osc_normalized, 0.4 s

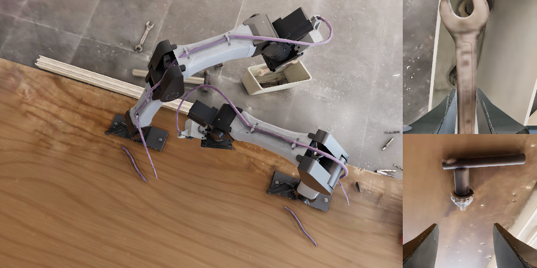R 73 1 55, -3 6 -100, 96 26 -1, 42. L 340 -74 170, 37 -43 -82, -75 -66 1, 15. Camera -110 22 920, 20 7 -98, 34 -94 0

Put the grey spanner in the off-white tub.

[-0.003, 0.000, 0.000, 0.002, 0.006, 0.000, 0.04, -0.011, -0.027, -0.063, 0.000, -0.008, -0.065, 1.00]
